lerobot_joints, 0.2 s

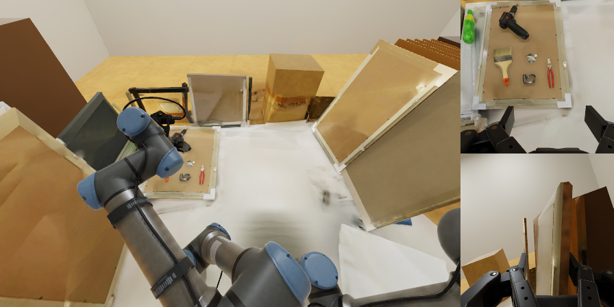R joints -170 -125 -69 43 160 47, 223 -879 564, 98 -14 16, -8 -94 -34, 52. L joints -46 -54 -110 -84 70 41, 381 308 441, 49 0 -87, -3 -100 -2, 87. Camera -128 58 972, 68 1 -73, 1 -100 -1
{"right_j1.pos": -170.4, "right_j2.pos": -125.3, "right_j3.pos": -68.6, "right_j4.pos": 43.0, "right_j5.pos": 159.9, "right_j6.pos": 47.0, "right_grip.pos": 59, "left_j1.pos": -45.9, "left_j2.pos": -54.4, "left_j3.pos": -109.9, "left_j4.pos": -83.6, "left_j5.pos": 70.0, "left_j6.pos": 41.1, "left_grip.pos": 100}

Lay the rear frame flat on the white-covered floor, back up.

{"right_j1.pos": -170.2, "right_j2.pos": -126.2, "right_j3.pos": -67.3, "right_j4.pos": 42.7, "right_j5.pos": 160.0, "right_j6.pos": 47.8, "right_grip.pos": 57, "left_j1.pos": -45.9, "left_j2.pos": -54.4, "left_j3.pos": -109.9, "left_j4.pos": -83.6, "left_j5.pos": 70.0, "left_j6.pos": 41.1, "left_grip.pos": 100}
